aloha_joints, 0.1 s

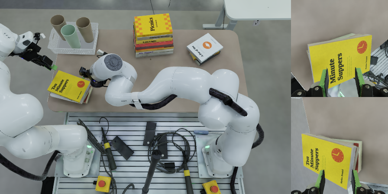R joints 64 20 4 -99 -5 153 88, 311 311 190, 26 50 -82, -21 -80 -56, 46. L joints 2 -17 26 -130 -18 95 52, 375 508 194, -8 -52 -85, -33 -79 52, 45. Camera -215 16 1171, 40 0 -92, 0 -100 0
[0.036, -0.297, 0.461, -2.266, -0.315, 1.652, 0.910, 0.52, 1.121, 0.352, 0.065, -1.728, -0.084, 2.671, 1.532, 0.52]

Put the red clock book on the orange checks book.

[0.050, -0.296, 0.481, -2.262, -0.286, 1.635, 0.945, 0.53, 1.168, 0.389, 0.046, -1.676, -0.121, 2.652, 1.603, 0.53]
